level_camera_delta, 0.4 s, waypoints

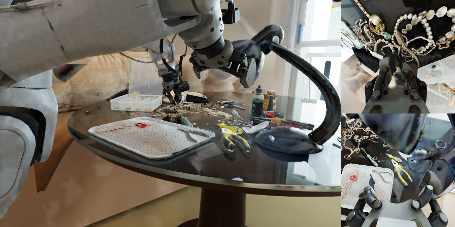R 129 37 551, 45 59 67, 82 2 -57, 121. L 24 184 1080, 27 95 18, -91 31 -27, 4. Camera 198, 0 21 98, 100 -1 0

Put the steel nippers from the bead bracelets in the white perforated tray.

L500462500500500500496
